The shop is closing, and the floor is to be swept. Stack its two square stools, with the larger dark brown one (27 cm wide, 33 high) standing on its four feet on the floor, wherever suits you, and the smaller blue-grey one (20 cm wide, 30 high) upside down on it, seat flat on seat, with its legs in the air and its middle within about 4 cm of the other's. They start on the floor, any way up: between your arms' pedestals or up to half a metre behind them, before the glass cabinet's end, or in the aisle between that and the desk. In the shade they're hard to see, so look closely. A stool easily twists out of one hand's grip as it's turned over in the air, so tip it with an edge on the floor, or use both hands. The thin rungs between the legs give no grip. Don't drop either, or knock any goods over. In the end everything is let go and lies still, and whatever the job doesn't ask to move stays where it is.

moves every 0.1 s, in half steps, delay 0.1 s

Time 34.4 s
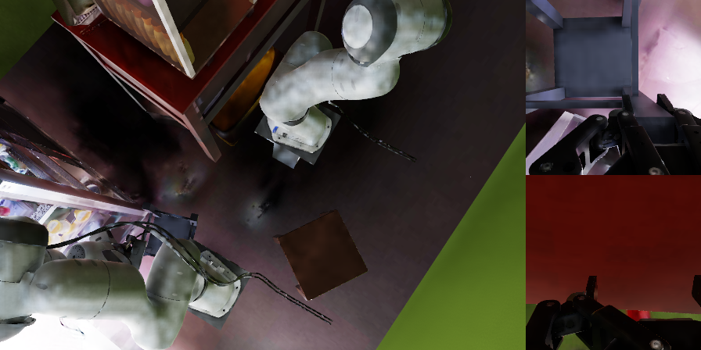C580 R484706472457587524451500413088e558647345 L387834237516599496469501405028e383665236

L511494530499538498490
L515494531498536501490
L517494537498536501490
L531496547497538503490
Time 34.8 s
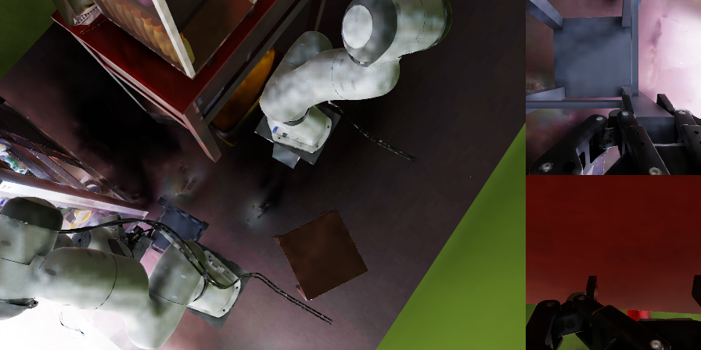C580 R484706472457587524451500413088e558647345 L390833245514599492444502417028e389664246

L536496551496538501490
L540498555497538503490
L542500556497538503490
L543502553498536504490
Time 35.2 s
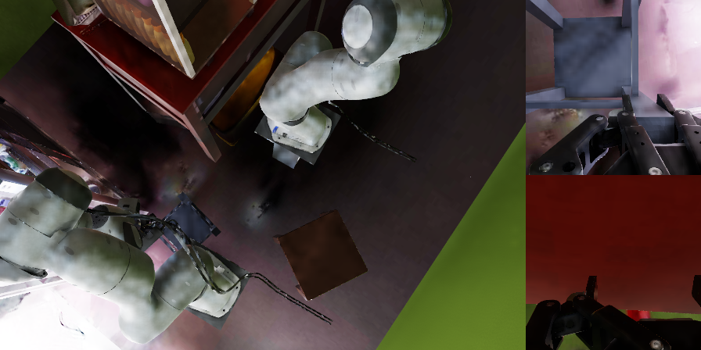C580 R484706472457587524451500413088e558647345 L399833257511599487422500437028e399664260

L544506552498538504490
L546510550497536503490
L543510547497536503490
L544506544497536503490
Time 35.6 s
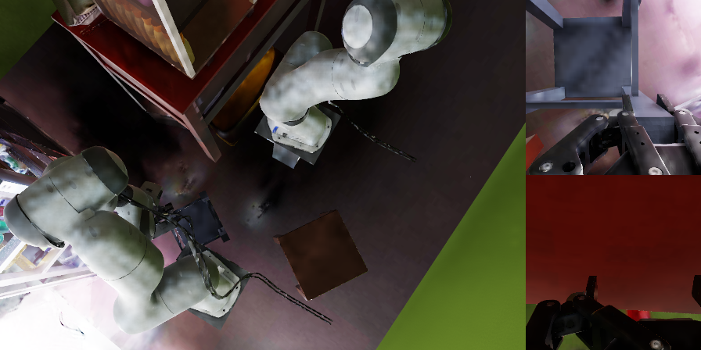C580 R484706472457587524451500413088e558647345 L409835268506599484408499461028e412665272

L548504543500538503490
L551504538500538503490
L551502538500538503490
L552498535500538503490
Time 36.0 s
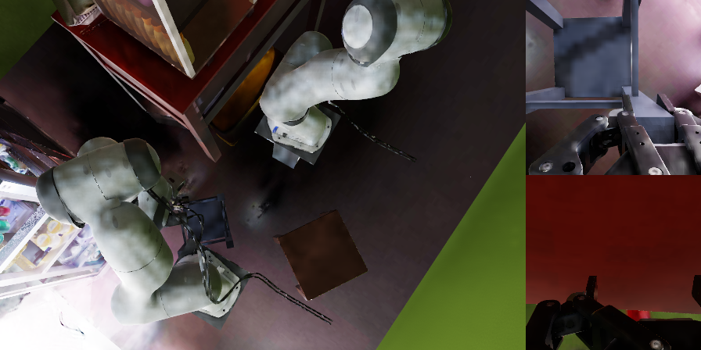C580 R484706472457587524451500413088e558647345 L421836277500599484401499489028e426666278

L552496532498538504490
L554490531498538504490
L555488533500538503490
L558484533500536503490
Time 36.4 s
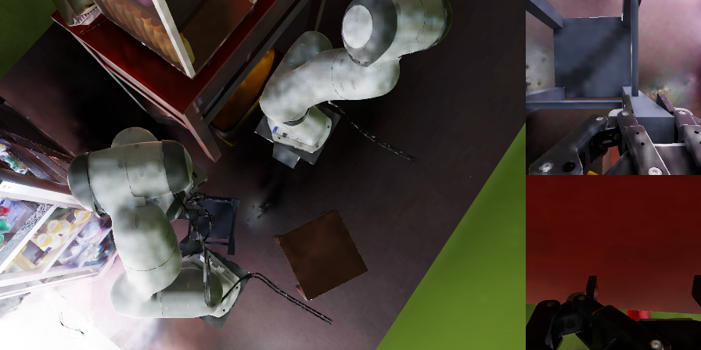C580 R484706472457587524451500413088e558647345 L433835284495599484402498518028e440665280

L562484529500536503490
L537488517498522504490
L508494507
L486498499
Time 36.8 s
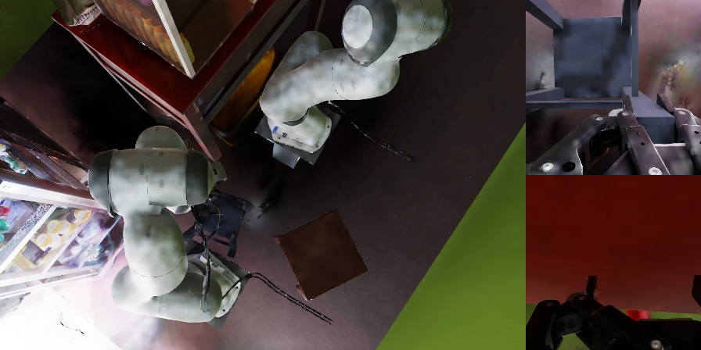C580 R484706472457587524451500413088e558647345 L443833288491599485406496534028e447662278

L490498498
hold
hold
hold
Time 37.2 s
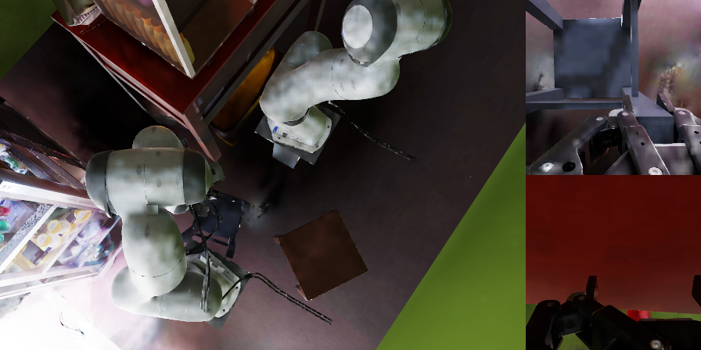C580 R484706472457587524451500413088e558647345 L441833288491598485406497534028e447662277

L530488515501516502490
L561480528501532502490
L582470534501538504490
L576470531501536504490
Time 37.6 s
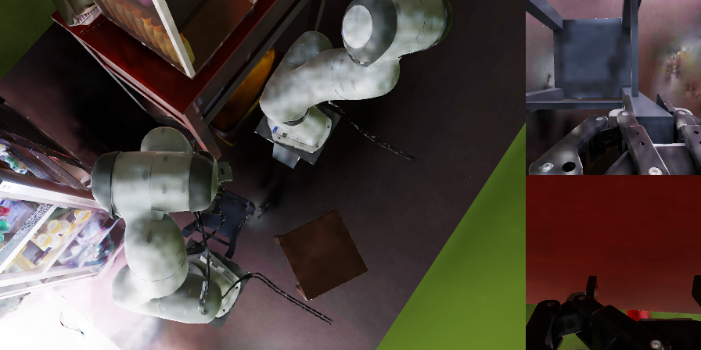C580 R484706472457587524451500413088e558647345 L452829292488599488414496551028e451659274

L575464529501538504490
L582456531504538505490
L593444533502534506490
L596440530502532506490
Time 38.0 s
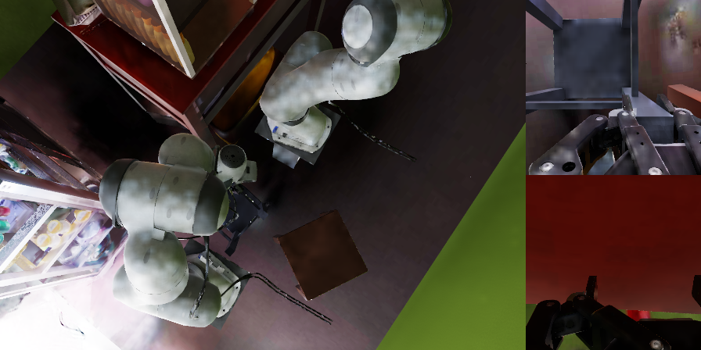C580 R484706472457587524451500413088e558647345 L470820298483598494432492573028e456653265

L594434527501532504490
L591432524500532503490
L582430516497534503490
L574434512497538503490
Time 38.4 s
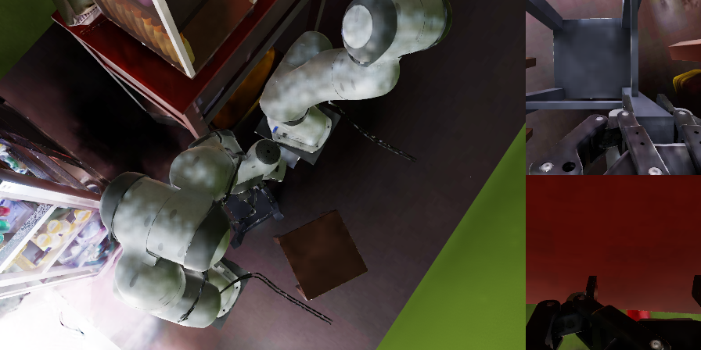C580 R484706472457587524451500413088e558647345 L490807303480598500453491588028e458648255

L563438508497538503490
L561440505496536501490
L552440501496536501490
L550440501497538500490
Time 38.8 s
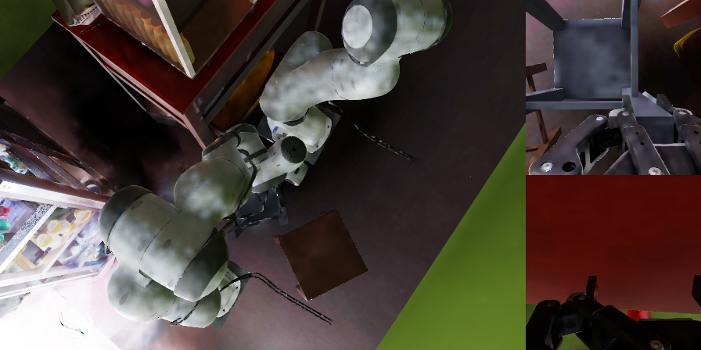C580 R484706472457587524451500413088e558647345 L501796304480598503476492597028e459644248

L543444499500538500490
L543446496500538500490
L542448494501538502490
L541448493501536502490
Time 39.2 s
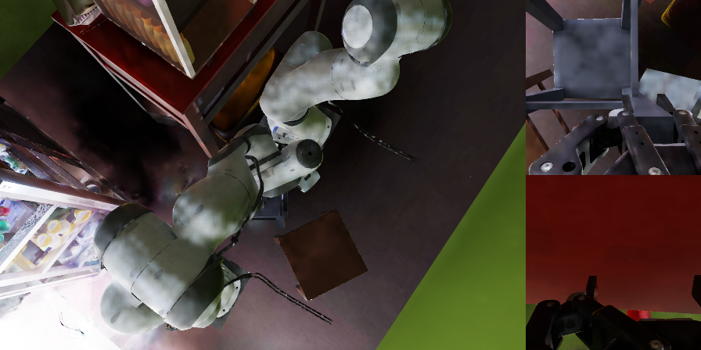C580 R484706472457587524451500413088e558647345 L511784304483598510509491599028e458641239

L541448490501536502490
L540448489502538499490
L544446485500538500490
L548444479500538500490
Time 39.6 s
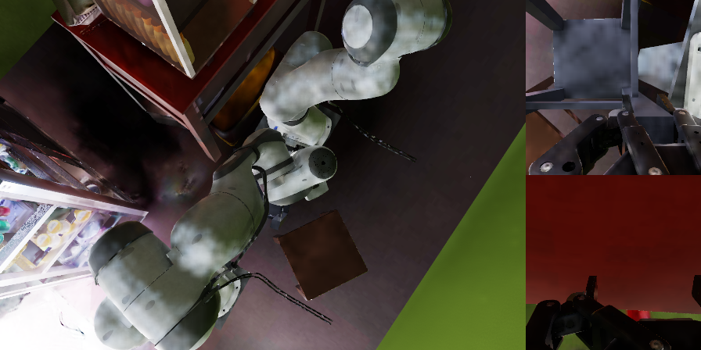C580 R484706472457587524451500413088e558647345 L519775302486598516533490594028e457639231

L562442462495536504490
L573440451493536503490
L581446432489532506490
L582454423489528506490
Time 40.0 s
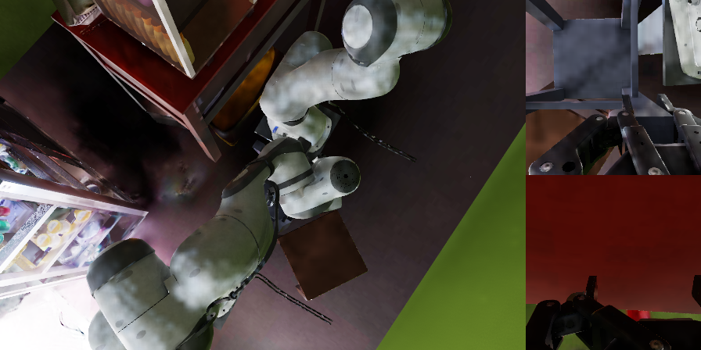C580 R484706472457587524451500413088e558647345 L532764293489598516557493582028e456638225

L580468412492524506490
L581476409493522503490
L577486407495520504490
L571488404495518504490
